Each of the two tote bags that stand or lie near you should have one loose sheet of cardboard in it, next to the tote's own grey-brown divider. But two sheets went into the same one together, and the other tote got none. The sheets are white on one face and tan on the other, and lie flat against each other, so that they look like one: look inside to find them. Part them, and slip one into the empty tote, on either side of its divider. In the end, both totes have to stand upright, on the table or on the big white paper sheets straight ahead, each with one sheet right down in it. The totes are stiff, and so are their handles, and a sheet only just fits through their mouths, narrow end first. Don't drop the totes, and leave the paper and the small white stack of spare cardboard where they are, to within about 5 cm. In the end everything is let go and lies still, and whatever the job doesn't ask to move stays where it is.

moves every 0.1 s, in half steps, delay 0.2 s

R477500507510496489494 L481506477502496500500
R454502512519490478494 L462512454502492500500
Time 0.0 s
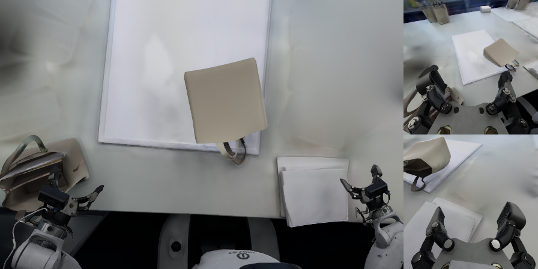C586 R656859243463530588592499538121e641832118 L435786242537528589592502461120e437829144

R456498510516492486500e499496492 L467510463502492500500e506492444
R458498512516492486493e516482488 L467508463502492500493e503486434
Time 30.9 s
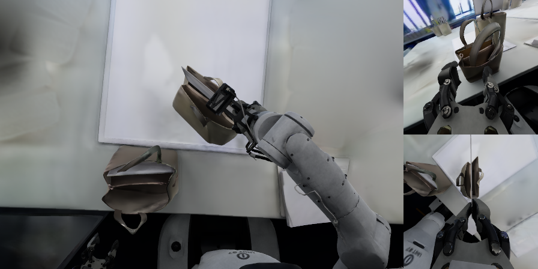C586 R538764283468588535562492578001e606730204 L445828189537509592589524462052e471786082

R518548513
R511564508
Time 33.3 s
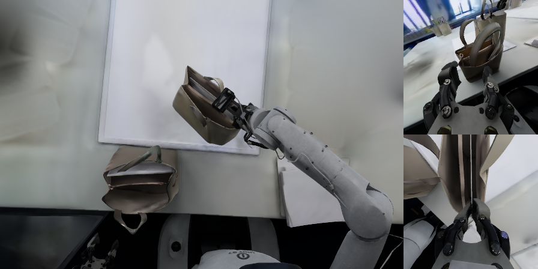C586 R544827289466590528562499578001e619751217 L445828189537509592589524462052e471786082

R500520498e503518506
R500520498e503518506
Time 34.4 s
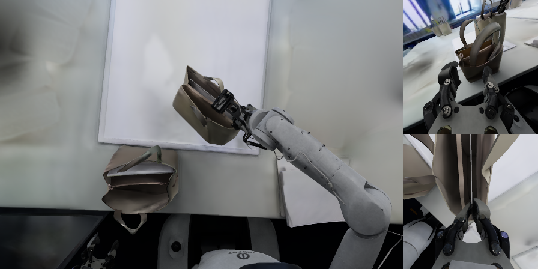C586 R544832289467590528562499578003e620754218 L445828189537509592589524462052e471786082

hold
hold
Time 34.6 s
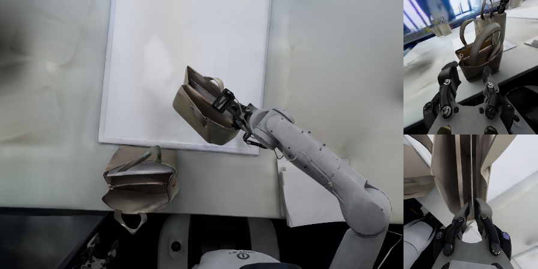C586 R544832289467590528562499578008e620754218 L445828189537509592589524462052e471786082

hold
hold
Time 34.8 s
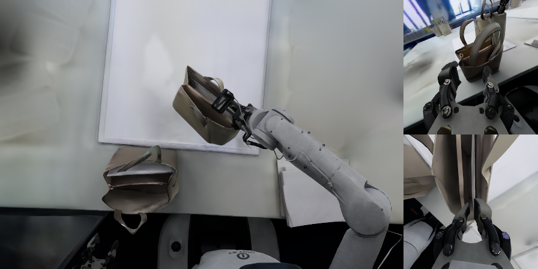C586 R544832288466590528562499578008e620754218 L445828189537509592589524462052e471786082

R509478493
R518456486
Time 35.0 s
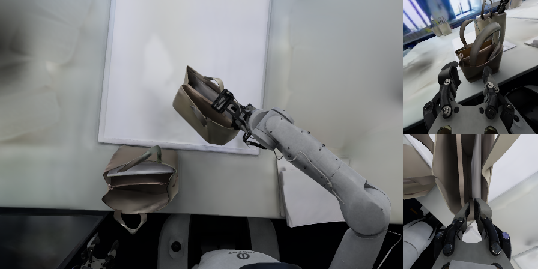C586 R544832288467590528562499578008e620754218 L445828189537509592589524462052e471786082

R520428487500500500514
R518416486500500500514
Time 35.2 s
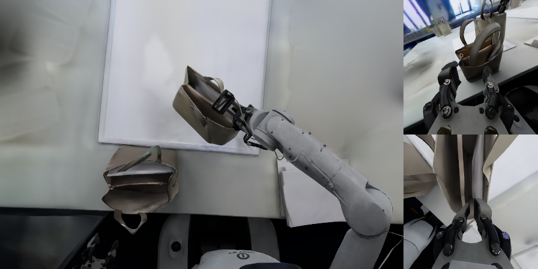C586 R546828287467590527562499578008e621752217 L445828189537509592589524462052e471786082

R516406488502500500528
R518404488502500500521e527478480
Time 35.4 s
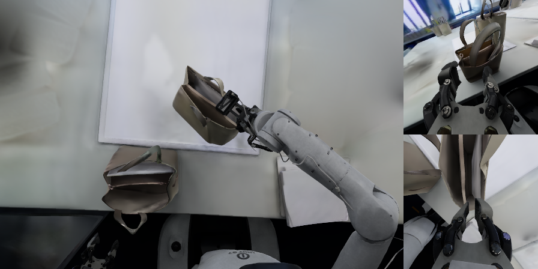C586 R548820285467591527562499578020e623748215 L445828189537509592589524462052e471786082

R518402488502500502532e527484482
R516402488502500502521
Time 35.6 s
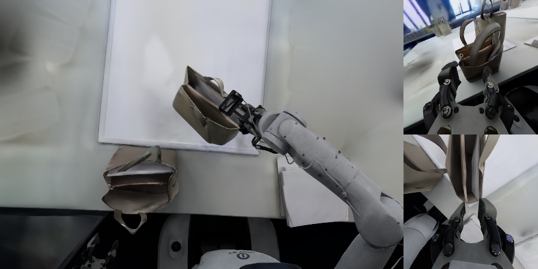C586 R550811284468591527562499579039e626746213 L445828189537509592589524462052e471786082

R509438495502500502512
R502474500
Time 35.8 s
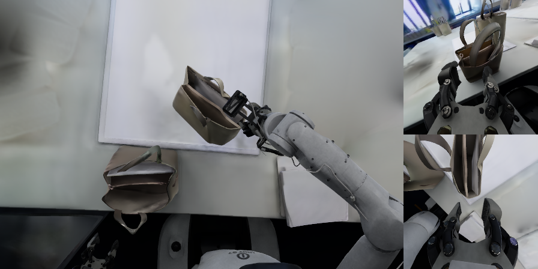C586 R551802282468591526562499578058e627744211 L445828189537509592589524462052e471786082

hold
hold
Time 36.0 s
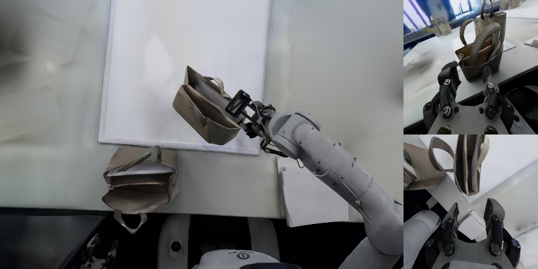C586 R551799282467590527562499578059e628743210 L445828189537509592589524462052e471786082

hold
hold
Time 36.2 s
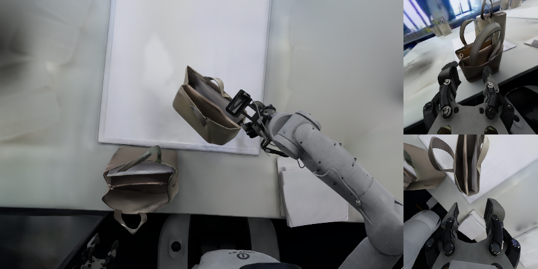C586 R551799282467590527562499578059e628743210 L445828189537509592589524462052e471786082

hold
hold
